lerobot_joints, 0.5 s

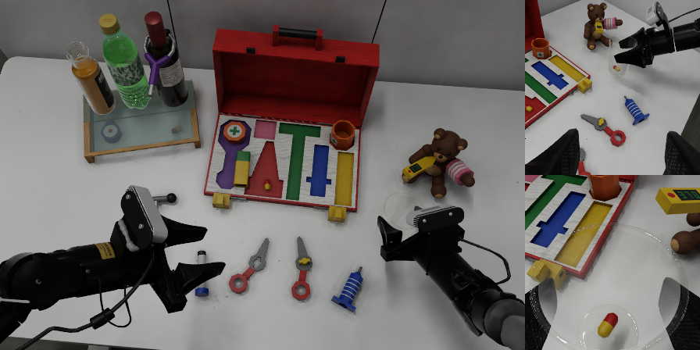R joints -3 93 -23 -41 -36 24, 345 -229 96, 75 39 -53, 39 -91 -12, 67. L joints -34 55 -42 -50 35 49, 197 72 288, 37 -77 -52, -81 -54 22, 54. Camera 4 -22 954, 42 4 -91, 10 -99 0
{"right_j1.pos": -2.8, "right_j2.pos": 93.2, "right_j3.pos": -22.7, "right_j4.pos": -41.3, "right_j5.pos": -35.7, "right_j6.pos": 24.2, "right_grip.pos": 67, "left_j1.pos": -34.0, "left_j2.pos": 54.9, "left_j3.pos": -41.5, "left_j4.pos": -50.1, "left_j5.pos": 34.8, "left_j6.pos": 48.7, "left_grip.pos": 54}

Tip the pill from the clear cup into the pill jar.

{"right_j1.pos": 16.0, "right_j2.pos": 93.6, "right_j3.pos": -49.5, "right_j4.pos": -27.8, "right_j5.pos": 10.2, "right_j6.pos": 62.5, "right_grip.pos": 64, "left_j1.pos": -34.0, "left_j2.pos": 54.9, "left_j3.pos": -41.5, "left_j4.pos": -50.1, "left_j5.pos": 34.8, "left_j6.pos": 48.7, "left_grip.pos": 55}
